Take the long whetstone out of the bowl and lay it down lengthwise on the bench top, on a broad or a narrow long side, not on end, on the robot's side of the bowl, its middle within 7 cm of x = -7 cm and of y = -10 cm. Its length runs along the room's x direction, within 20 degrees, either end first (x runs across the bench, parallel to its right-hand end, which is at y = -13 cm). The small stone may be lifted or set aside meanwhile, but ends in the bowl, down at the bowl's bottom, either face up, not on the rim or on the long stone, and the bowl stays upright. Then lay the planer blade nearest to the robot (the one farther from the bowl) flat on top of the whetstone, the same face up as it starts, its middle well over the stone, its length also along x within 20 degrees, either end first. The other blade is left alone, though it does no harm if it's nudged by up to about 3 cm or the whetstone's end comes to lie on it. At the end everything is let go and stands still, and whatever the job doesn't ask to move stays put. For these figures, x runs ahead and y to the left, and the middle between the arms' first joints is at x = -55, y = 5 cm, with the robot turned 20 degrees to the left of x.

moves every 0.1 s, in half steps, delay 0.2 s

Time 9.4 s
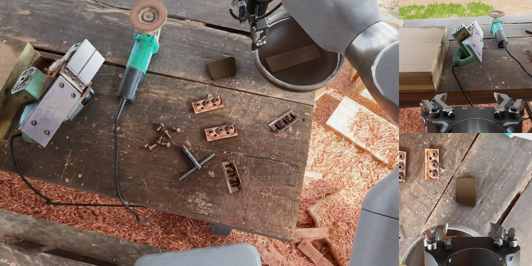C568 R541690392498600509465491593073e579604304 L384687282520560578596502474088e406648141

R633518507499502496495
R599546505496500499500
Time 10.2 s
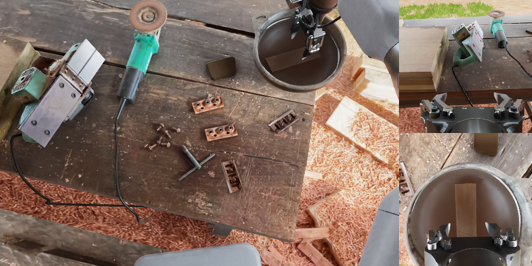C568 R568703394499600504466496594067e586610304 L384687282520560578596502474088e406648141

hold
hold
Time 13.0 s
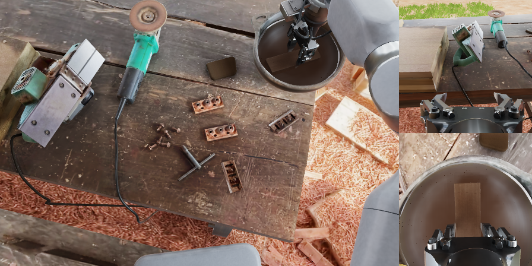C568 R567714393497600498465500594046e581616307 L384687282520560578596502474088e406648141

R500384502515500497490
R499374492517500495490
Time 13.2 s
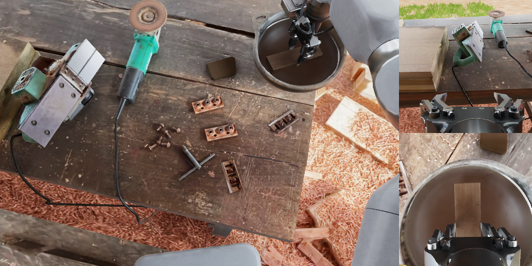C568 R567704393498600502465498594046e584610305 L384687282520560578596502474088e406648141

R494402444511480496490e553396432
R490436405505464497490e565404418
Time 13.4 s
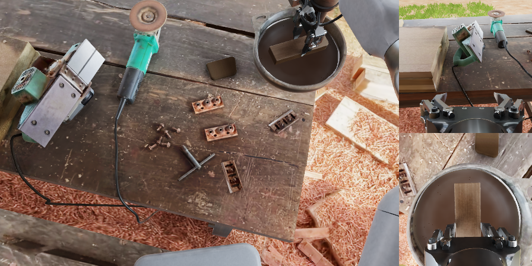C568 R568692391499600507464493593046e588600299 L384687282520560578596502474088e406648141

R492478371499458496490
R489496368498456498490
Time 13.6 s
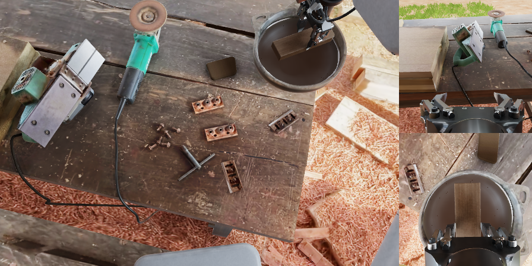C568 R568687381500600508452493587046e595592291 L384687282520560578596502474088e406648141

R484504363498454498490
R485502365498456498490
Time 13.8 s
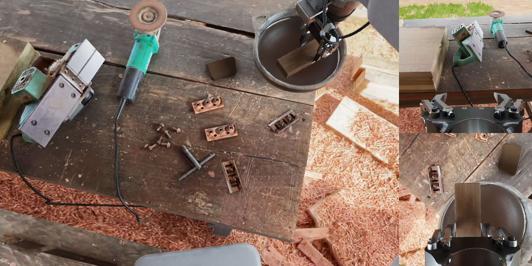C568 R567687371500600508442494581046e601589285 L384687282520560578596502474088e406648141

R483508367498456498490
R484518371498454498490
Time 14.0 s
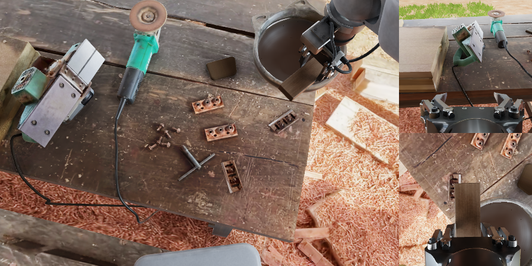C568 R567687357500600507430495571046e608587277 L384687282520560578596502474088e406648141

R486550384494454499490
R488576398492456501490
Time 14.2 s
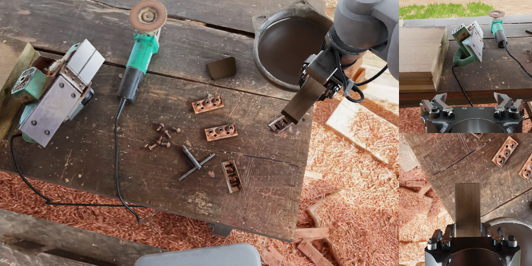C568 R565691342500600506417496556046e616588269 L384687282520560578596502474088e406648141

R493596415490460500490
R490604429487464502490
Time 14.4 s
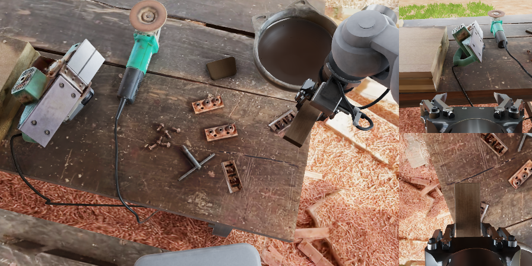C568 R565699333499600504409498542046e619591267 L384687282520560578596502474088e406648141

R493590446487470502490
R497572459492476501490
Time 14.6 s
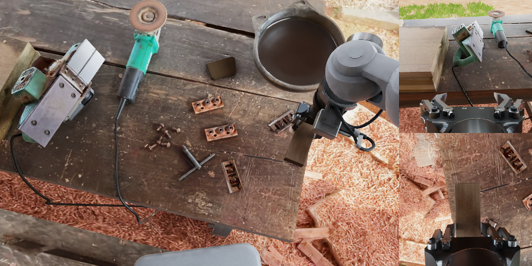C568 R564707328499600501406499533046e620594268 L384687282520560578596502474088e406648141

R498550479496486499490
R497542485
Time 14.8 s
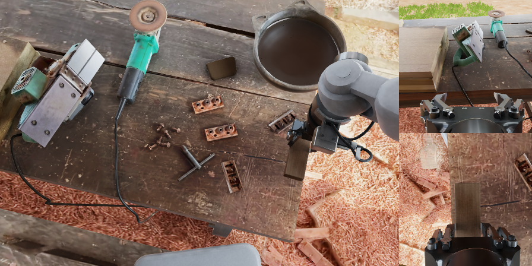C568 R564716323499600497403500524046e621597270 L384687282520560578596502474088e406648141

R497532495
R498528498
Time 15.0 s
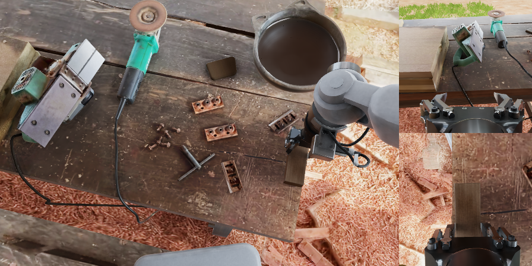C568 R564719322499600496403500522046e620598271 L384687282520560578596502474088e406648141

R498514500502500500517
R500504502502500500517
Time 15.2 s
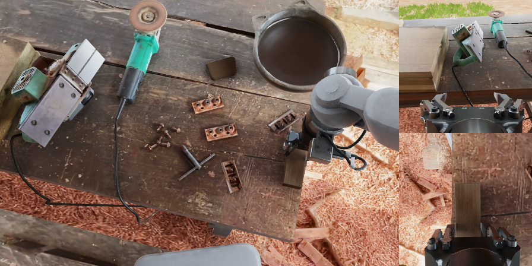C568 R564722322499600496403500522047e620599272 L384687282520560578596502474088e406648141

R500500502500500502514
R500500502500500502505
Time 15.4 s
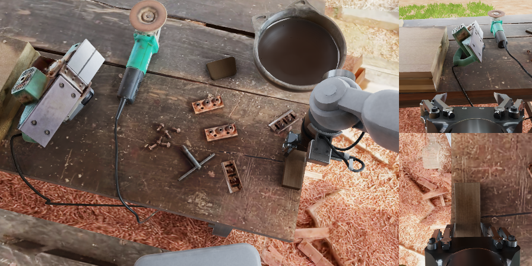C568 R564722322499600497403500522059e620599273 L384687282520560578596502474088e406648141

hold
hold
